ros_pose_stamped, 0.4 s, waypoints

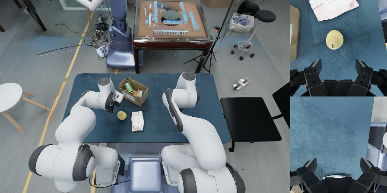R 327 -251 304, 0 1 -100, -100 -1 0, 85. L 364 197 223, 1 0 -100, -95 32 -1, 66. Camera -149 -33 1235, 51 0 -86, -1 -100 0
right_pose: {position: {x: 0.3274, y: -0.2512, z: 0.3042}, orientation: {x: -0.712, y: 0.702, z: 0.005, w: 0.003}}
right_gripper: {position: 0.0849}
left_pose: {position: {x: 0.3639, y: 0.1965, z: 0.2229}, orientation: {x: -0.585, y: 0.811, z: -0.002, w: 0.005}}
left_gripper: {position: 0.0658}

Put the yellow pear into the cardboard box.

left_pose: {position: {x: 0.3803, y: 0.1750, z: 0.1673}, orientation: {x: -0.505, y: 0.863, z: 0.000, w: -0.004}}
left_gripper: {position: 0.0660}
